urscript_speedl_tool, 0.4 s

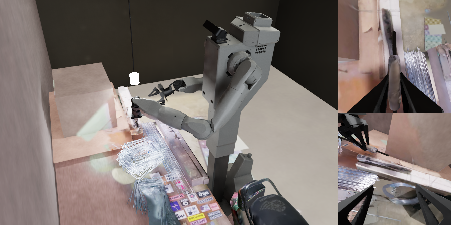R -117 1178 1880, -87 37 -32, -43 -27 86, 89. L -222 1200 1703, -11 85 52, 98 0 21, 22. Camera 1318, 0 56 83, 100 0 0

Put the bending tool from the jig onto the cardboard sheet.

speedl(in_tool([0.000, 0.000, 0.000, 0.00, 0.00, 0.00]), a=5) # right
rq_move(3) # right
speedl(in_tool([-0.010, -0.031, 0.061, 0.00, 0.00, 0.00]), a=5) # left
rq_move(255) # left
